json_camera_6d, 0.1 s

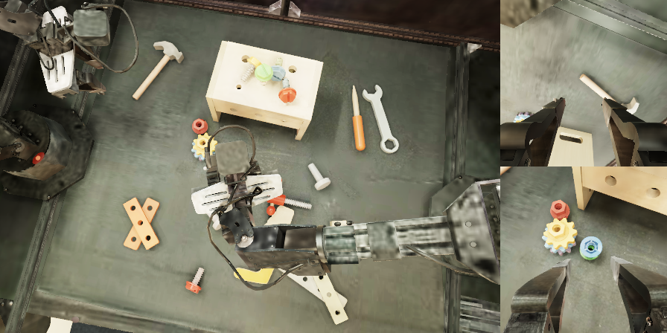R -38 -7 619, -18 -56 81, 97 -21 7, 42. L -299 -179 633, 30 15 94, -18 -96 21, 42. Camera 695, 0 -22 -98
{"right": {"position": [-0.038, -0.007, 0.619], "rotation": [-0.132, -0.798, -0.588, 0.974, -0.214, 0.073], "gripper": 0.042}, "left": {"position": [-0.299, -0.179, 0.633], "rotation": [-0.937, 0.233, 0.260, -0.180, -0.961, 0.212], "gripper": 0.042}}

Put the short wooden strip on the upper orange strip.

{"right": {"position": [0.021, 0.030, 0.609], "rotation": [-0.104, -0.833, -0.544, 0.983, -0.169, 0.070], "gripper": 0.042}, "left": {"position": [-0.299, -0.179, 0.633], "rotation": [-0.937, 0.232, 0.262, -0.179, -0.961, 0.211], "gripper": 0.042}}
